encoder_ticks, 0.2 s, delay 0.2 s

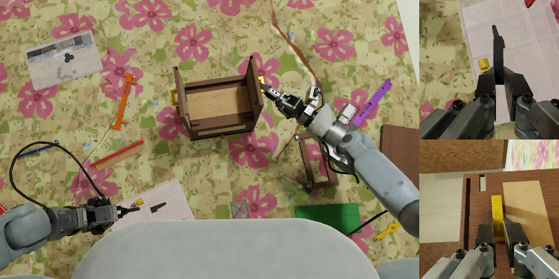R joints -47 51 -23 55 112 -27 -53, 499 -141 220, 60 80 1, 0 1 -100, 10. L joints 79 -16 18 -104 -9 -1 16, 186 235 115, 18 -52 -84, -98 -17 -10, 9. Camera 97 6 1200, 26 0 -97, -2 -100 0
1517,2632,1788,2671,3318,1735,1445,10,2942,1870,2250,861,1949,2041,2232,9

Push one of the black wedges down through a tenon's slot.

1517,2632,1788,2671,3318,1735,1445,0,2860,1838,2228,909,2014,1936,2315,0
